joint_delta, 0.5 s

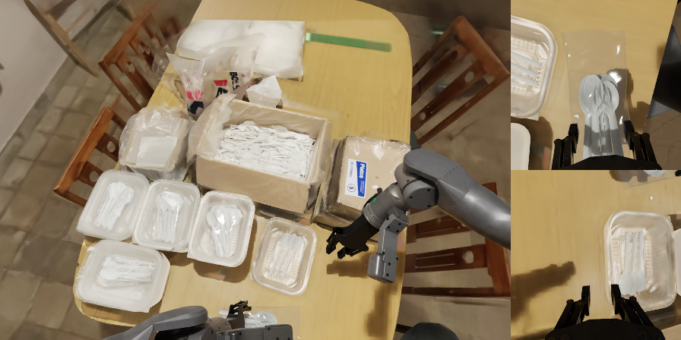R joints 88 78 -118 -93 2 -53 50, 275 -302 109, -20 52 -83, 57 75 33, 26. L joints -83 23 111 -121 -61 54 -10, 198 -47 90, -9 -32 -94, -95 33 -2, 58. Camera 251 -87 803, 39 -14 -91, -33 -94 0

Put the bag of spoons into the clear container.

R500500500500500500500501 L622459377552189566886487
